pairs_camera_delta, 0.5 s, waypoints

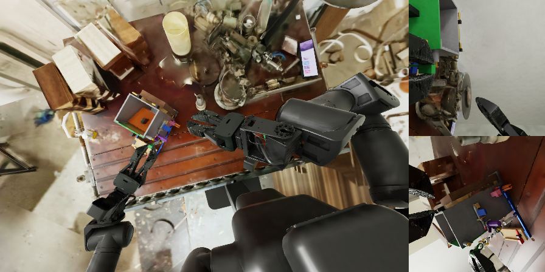R -41 -51 410, -76 -29 59, -58 69 -42, 20. L -189 38 474, 51 -86 4, 86 51 3, 13. Camera 700, -1 0 -100

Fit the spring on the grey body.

R: position x=+0 y=+0 z=+0 rotation rx=-0.1 ry=+0.0 rz=-0.1 grip=+1 | L: position x=+12 y=-6 z=-24 rotation rx=-3.9 ry=-6.0 rz=+0.0 grip=-13
